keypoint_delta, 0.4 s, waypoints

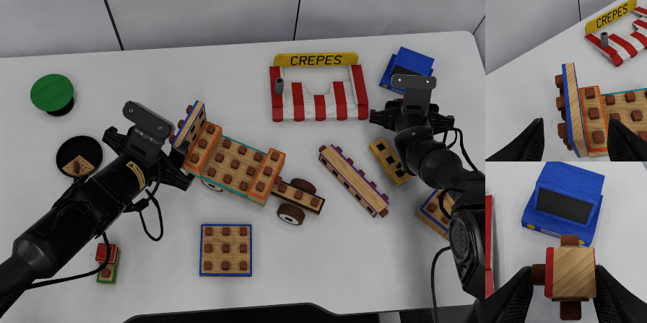R 319 857 493, 22 64 73, 97 -14 -18, 42. L -115 723 355, 32 62 72, 86 13 -50, 45. Camera 940, 0 92 40, 100 0 0

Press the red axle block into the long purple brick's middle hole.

R467444484519453525432451552 L504514414580428458604429500
